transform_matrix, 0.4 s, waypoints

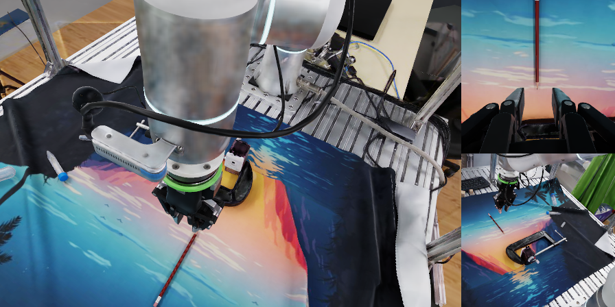R 642 69 145, 1 0 -100, 8 -100 0, 26. Camera 851 203 695, -57 -21 -79, -49 86 12
matrix: 0.997 0.083 0.007 0.642 0.083 -0.997 0.000 0.069 0.007 0.000 -1.000 0.145; gripper: 0.026

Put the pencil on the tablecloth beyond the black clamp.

done
